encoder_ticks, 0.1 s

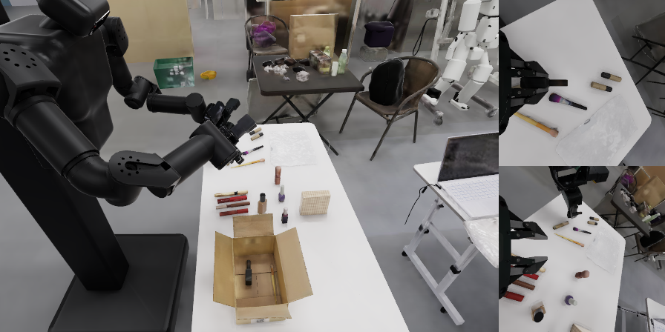R joints -56 -30 72 -93 -95 44 -21, 451 53 195, 26 59 -76, 62 -71 -34, 33. L joints -2 23 -10 -97 85 19 75, 420 324 73, 31 29 -90, 81 -57 9, 20. Camera 492 -793 860, 0 77 -64, 100 -1 0
1410,1709,2872,995,973,2545,1803,33,2030,2311,1939,950,3013,2267,2904,20

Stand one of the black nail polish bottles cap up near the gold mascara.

1405,1713,2872,997,968,2549,1797,34,2066,2311,1880,897,2925,2243,2850,0
